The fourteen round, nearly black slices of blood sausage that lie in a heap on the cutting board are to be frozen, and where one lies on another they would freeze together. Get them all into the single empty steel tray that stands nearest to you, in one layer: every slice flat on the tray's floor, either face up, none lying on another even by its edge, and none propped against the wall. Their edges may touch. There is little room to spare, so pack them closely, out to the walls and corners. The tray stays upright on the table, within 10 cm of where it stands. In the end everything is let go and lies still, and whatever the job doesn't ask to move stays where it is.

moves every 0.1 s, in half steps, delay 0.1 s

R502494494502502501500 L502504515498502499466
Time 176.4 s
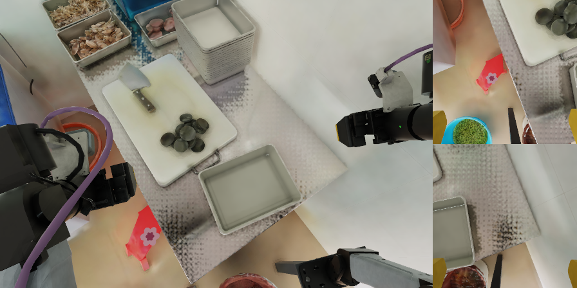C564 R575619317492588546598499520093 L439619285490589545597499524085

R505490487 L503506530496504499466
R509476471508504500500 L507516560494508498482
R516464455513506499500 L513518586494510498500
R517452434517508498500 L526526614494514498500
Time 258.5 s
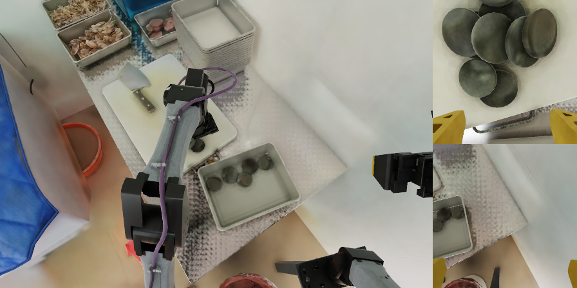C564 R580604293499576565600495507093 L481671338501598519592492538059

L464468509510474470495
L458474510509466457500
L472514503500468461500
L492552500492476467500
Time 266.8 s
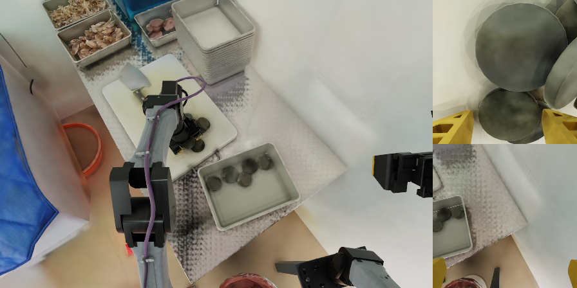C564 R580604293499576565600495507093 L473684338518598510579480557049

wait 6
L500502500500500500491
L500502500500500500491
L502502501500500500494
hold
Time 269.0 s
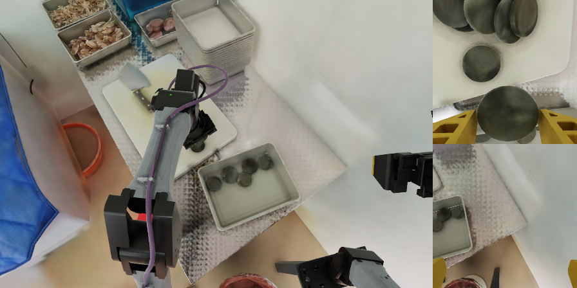C564 R580604293499576565600495507093 L491666329516597518587477543044

L572460351488514532500
L551452358491514533500
L524474382496508530500
L509498403499506529500
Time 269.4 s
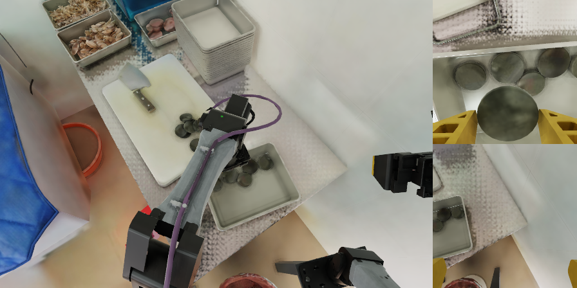C564 R580604293499576565600495507093 L507667305503600505595495529044

L489546437498500524500
L485580471499496518500
L485576496508494510500
L491568512513492505500
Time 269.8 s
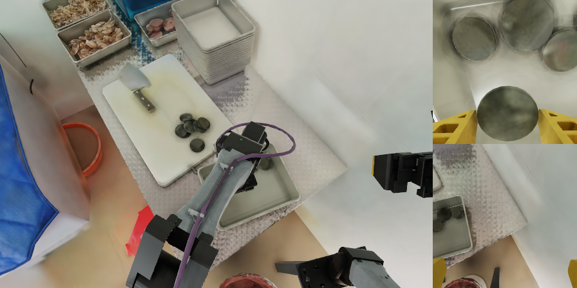C564 R580604293499576565600495507093 L505682296494600497596506527044

L494544515516494502500
L497522518516494502500
L497502518516494502500
L496492515514494504500
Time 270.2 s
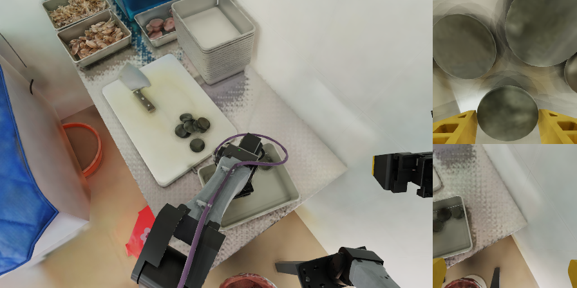C564 R580604293499576565600495507093 L506688297495600500596505528044

L493488511511494505500
L492486506509496504500
L491488504507496504500
L491486504507496504500
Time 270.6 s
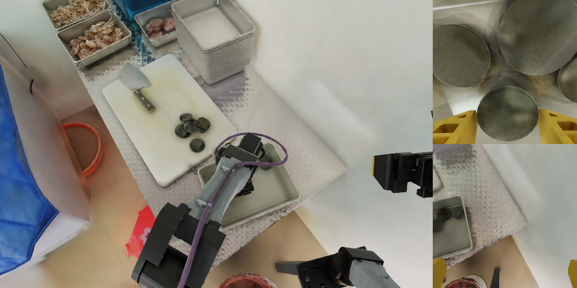C564 R580604293499576565600495507093 L506688298495600501596504528044

L491486502507496504500
L495484503506496502500
L499484504
L501484502
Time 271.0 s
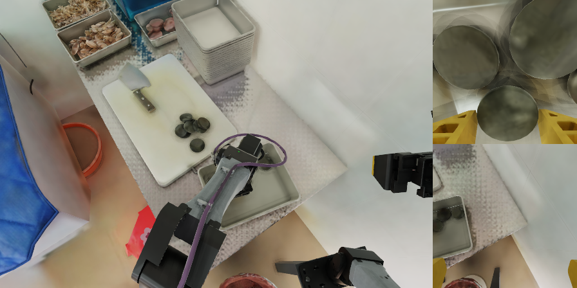C564 R580604293499576565600495507093 L504689298493600502595506530044

L503484503
L501486502
L502492501
hold
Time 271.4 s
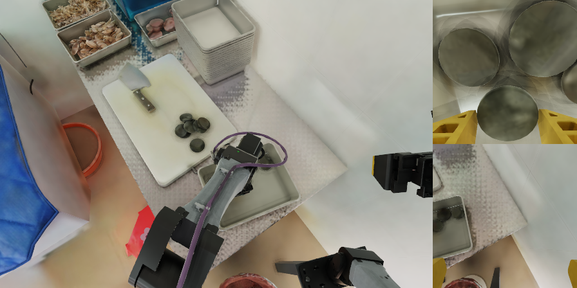C564 R580604293499576565600495507093 L504687298494600504595505531044

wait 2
L499510496495502503500
L498520493493502504500
L498524493493502504500
L496528493490500506500
L496528493490500506500
L496528493490500506500
L496526493490500506500
L496526493493500504500
L497520495493500504500
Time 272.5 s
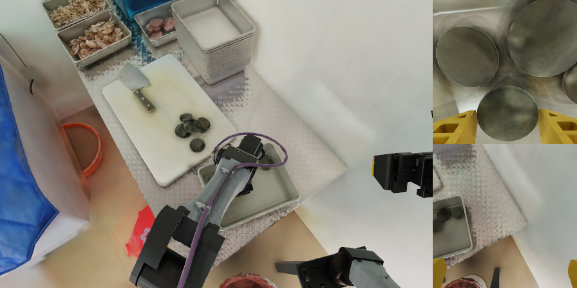C564 R580604293499576565600495507093 L504689298492600502595507530044

L499510498
hold
hold
hold
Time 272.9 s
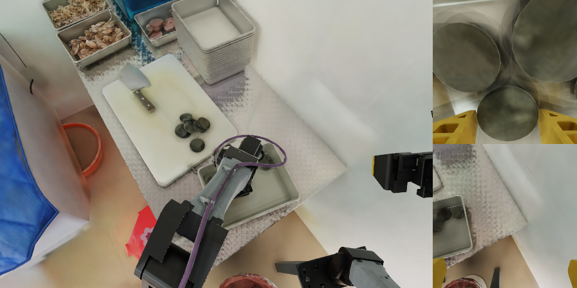C564 R580604293499576565600495507093 L504690297491600500595508530044

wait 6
L496500507502498499500
L495500513505496497500
L493500521507496496500
L491500529509494496500
L490500530510494494500
L491498535512492495500
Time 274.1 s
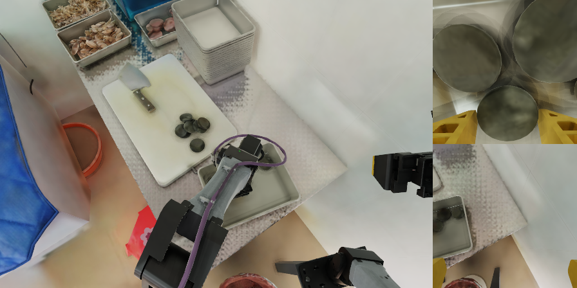C564 R580604293499576565600495507093 L503690298491600500595508531044

L494498531512494495500
L499498527510496494500
L500500523510498494500
L500500523510498494500
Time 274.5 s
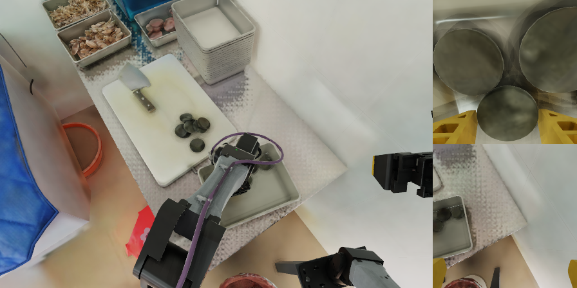C564 R580604293499576565600495507093 L503690299492600501594507532044

L500500523509498496500
L499500520507498496500
L498498516507498496500
L499500510
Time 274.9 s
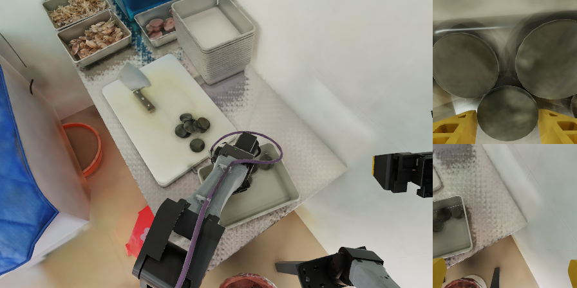C564 R580604293499576565600495507093 L503690301493600504594505534044

L501500504
hold
L501500496
L499500496
L499500496
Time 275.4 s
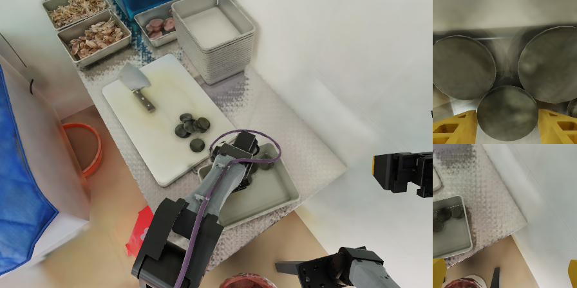C564 R580604293499576565600495507093 L503690302494600505594504534044

L499498496
L501496496
L501496498
L501496498
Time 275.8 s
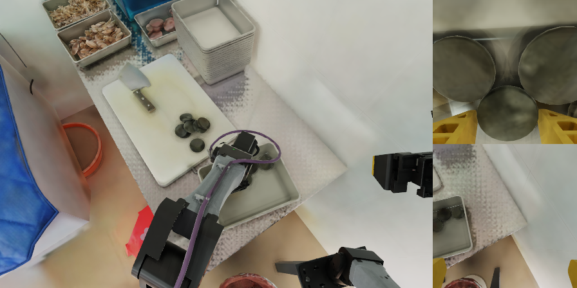C564 R580604293499576565600495507093 L503690302494600505594504534044

L501496498
L501496498
L501496498
L501496498
L501496498
L501496498
L501496498
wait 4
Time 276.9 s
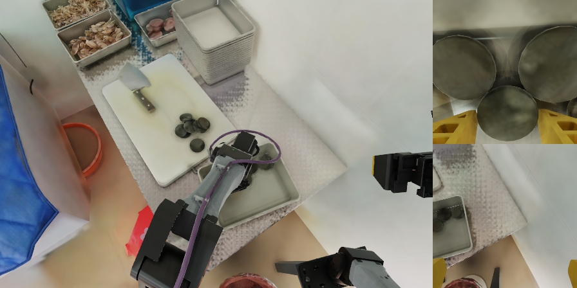C564 R580604293499576565600495507093 L503690302494600506594504534044

hold
L501500498498500501514
hold
L501500498498500499496
L500500500498500499490
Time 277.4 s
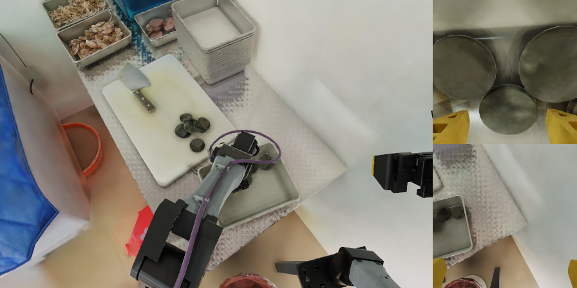C564 R580604293499576565600495507093 L503690302494600506594504534049

L500500500498500499495
hold
hold
hold
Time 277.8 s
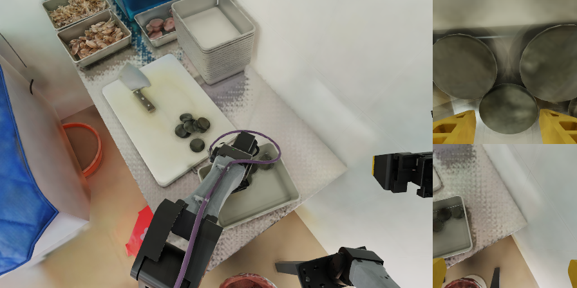C564 R580604293499576565600495507093 L502690301494600505594504534046

L506466510510500494500
L510432517521500491500
L510398523531500485500
L512378524536500482500
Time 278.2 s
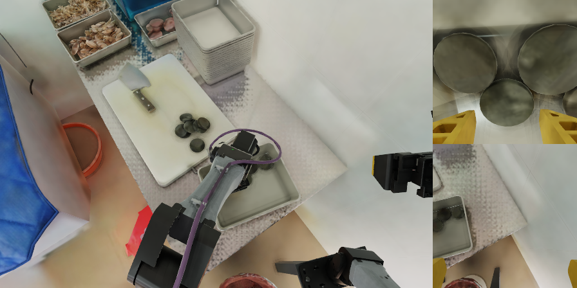C564 R580604293499576565600495507093 L503681303498599514594497534046

L507380522535500484500
L505392520533500486500
L493426544521498491517
L483454566511498497517
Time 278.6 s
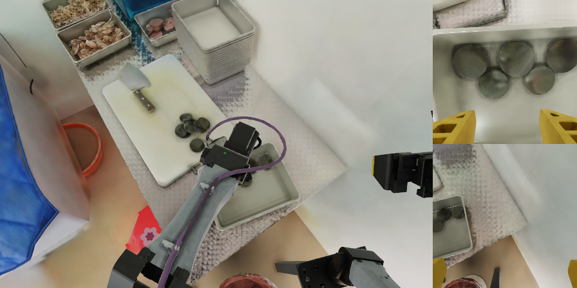C564 R580604293499576565600495507093 L503665306505596528593486533058

L458476605501496502509
L441500625494496507500
L427520623490498508500
L420528607487500509500
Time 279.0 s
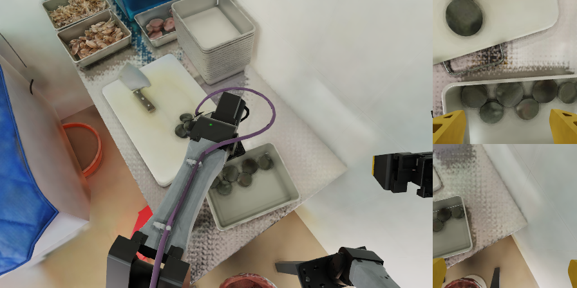C564 R580604293499576565600495507093 L495661324502595530592486537062

L429530583488504507500
L437530568488504505500
L455548544486506505500
L470562527483504502500
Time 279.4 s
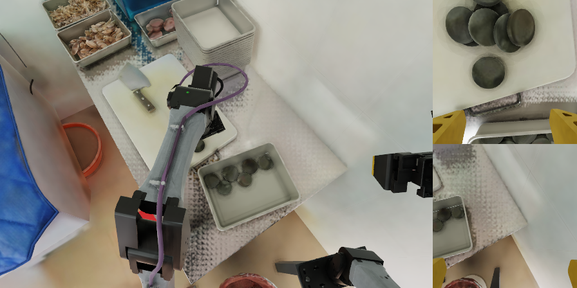C564 R580604293499576565600495507093 L483662337499596526592490539062

L488566513483504502500
L498560508485504500500
L500542508492502500500
L501528511
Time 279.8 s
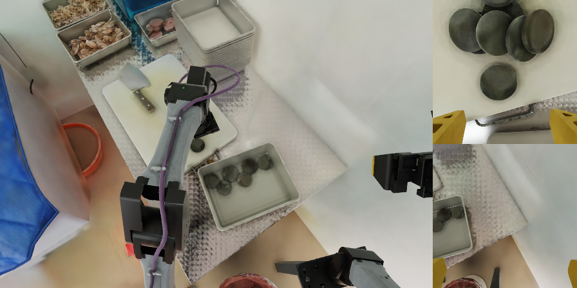C564 R580604293499576565600495507093 L482668337498598519592494538062

L501524513
L501524513
L501524513
L501524513
L499522510
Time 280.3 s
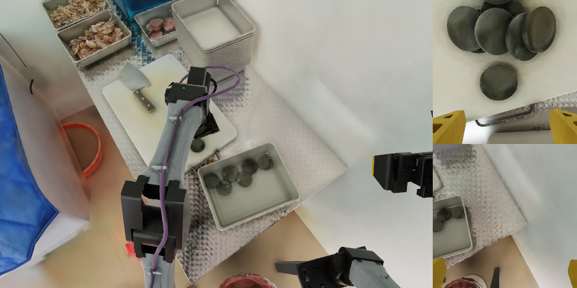C564 R580604293499576565600495507093 L482670337498598518592495538062

L500514508
L498504508
L498498508
L500498508
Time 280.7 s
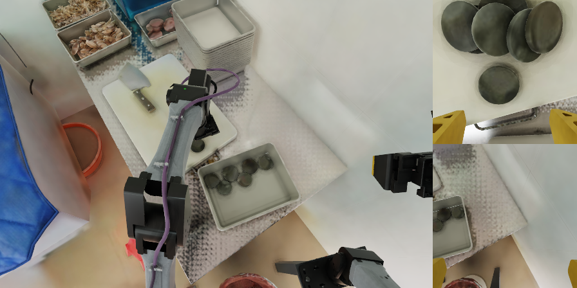C564 R580604293499576565600495507093 L481671337498599517592495538062

L500498506
L503500505
L501500504
hold
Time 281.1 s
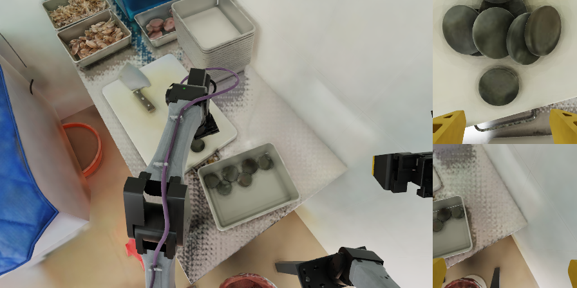C564 R580604293499576565600495507093 L481671338499598518592495538062

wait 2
L498518499496500501500
L496536499491500502500
L495558497487500503500
L493570494485498502500
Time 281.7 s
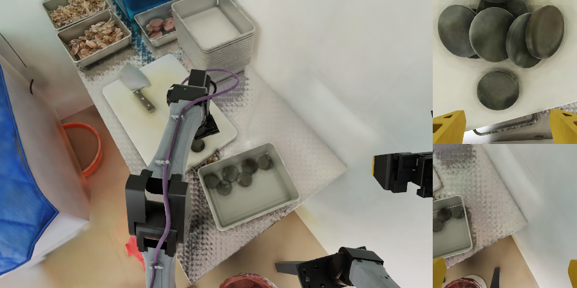C564 R580604293499576565600495507093 L481676338498599515592496538062

L494558492487498503500
L494544490489500501500
L494530490491500502500
L495522488491500502500
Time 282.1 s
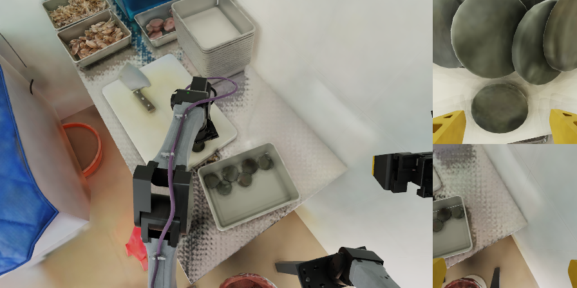C564 R580604293499576565600495507093 L481683338497599510592499538062

L495520488491500502500
L495518488491500502500
L497514489493500502500
L497510489
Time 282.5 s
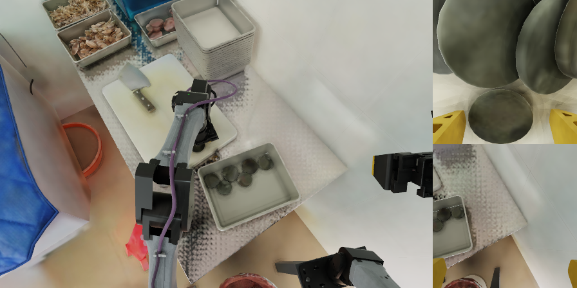C564 R580604293499576565600495507093 L481686338497600507592500538062

L496504491
L496504491
L497504489
L497504489
L496504491
L496504491
L496504491
L498504491
L498504493
L498504493
L498504493
L498504493
L498504493
L498504493
L498504493
L500504494498500499482
L498504493496500499482
